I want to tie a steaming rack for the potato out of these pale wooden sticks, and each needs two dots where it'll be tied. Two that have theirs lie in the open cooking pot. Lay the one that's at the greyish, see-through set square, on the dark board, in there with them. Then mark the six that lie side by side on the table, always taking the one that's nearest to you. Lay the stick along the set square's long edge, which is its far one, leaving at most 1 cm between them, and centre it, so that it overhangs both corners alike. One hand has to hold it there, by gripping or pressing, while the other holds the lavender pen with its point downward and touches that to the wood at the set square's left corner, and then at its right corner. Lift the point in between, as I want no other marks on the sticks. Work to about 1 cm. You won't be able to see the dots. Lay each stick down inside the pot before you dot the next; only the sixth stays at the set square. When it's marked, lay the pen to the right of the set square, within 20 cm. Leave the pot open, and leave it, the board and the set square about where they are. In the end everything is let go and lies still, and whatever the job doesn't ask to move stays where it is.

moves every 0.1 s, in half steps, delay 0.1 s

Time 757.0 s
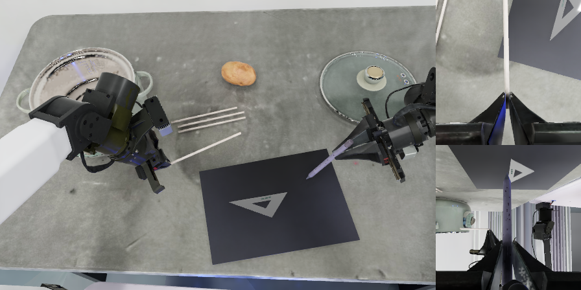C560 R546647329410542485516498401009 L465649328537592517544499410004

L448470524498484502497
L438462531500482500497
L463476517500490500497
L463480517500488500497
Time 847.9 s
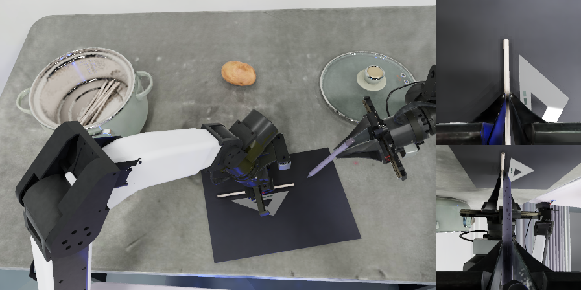C560 R546647330410542485516499401009 L517679325540592504514498401004

L503494508
L502496506
L502496504
L502496504
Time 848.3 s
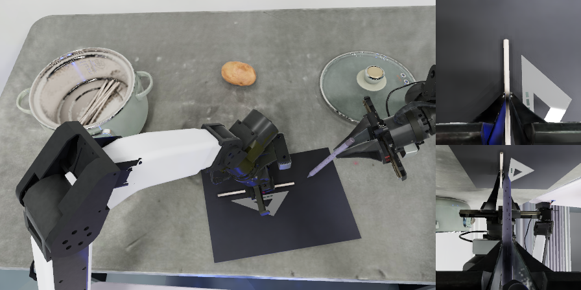C560 R546647330410542485516499401009 L517679326540592505514500401004

L502496502
L502496502
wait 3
L500500500500500498514
L500500500500500498511
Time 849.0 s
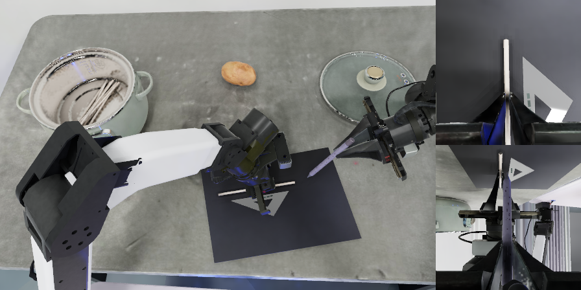C560 R546647330410542485516499401009 L517679326540591506514500401007

L500500498498500500507
hold
hold
hold
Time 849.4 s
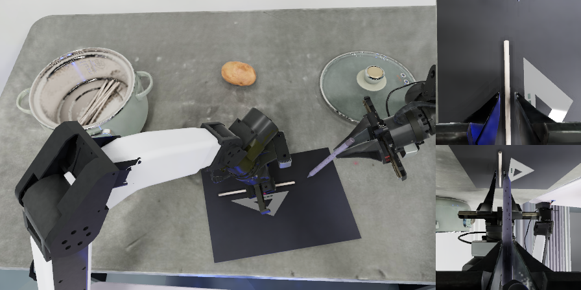C560 R546647330410542485516499401009 L517678326541591506514500401014

L500494498
L500488498
L472486496
L443488492
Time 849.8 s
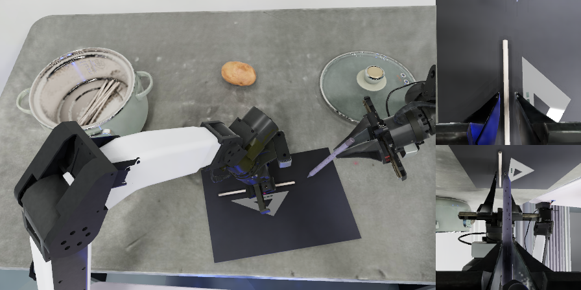C560 R546647330410542485516499401009 L516677325540591505514499401014

L454494495
L454496495
L445498490
L441498492
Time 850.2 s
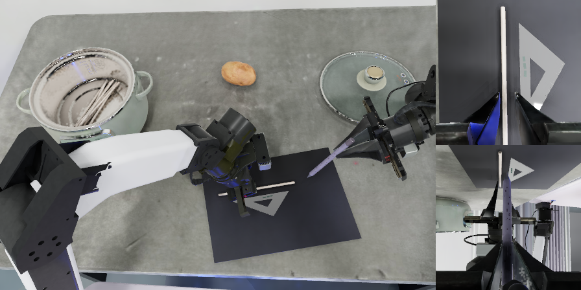C560 R546647330410542485516499401009 L504676324540592505515499401014

L456498495
L466500496
L472502496
L476502498
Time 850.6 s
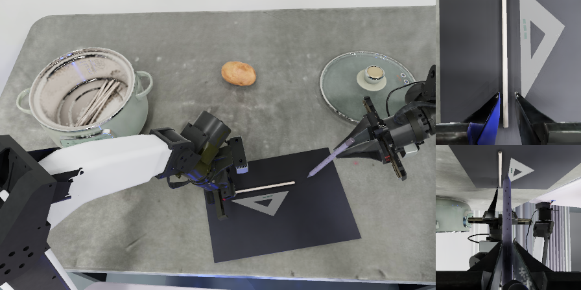C560 R546647330410542485516499401009 L496677322540592505514499401014

L482500499
L484500499
L492500499
L494504498
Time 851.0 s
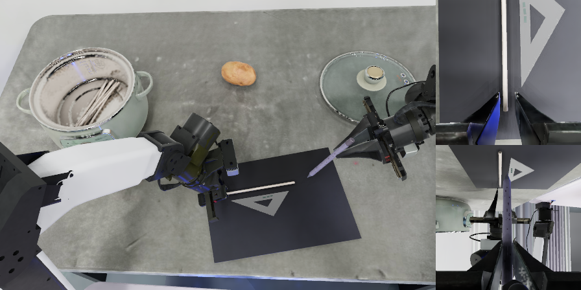C560 R546647330410542485516499401009 L493677322540592505514499401014

L492508499
L494504500
L498502502
L502504502
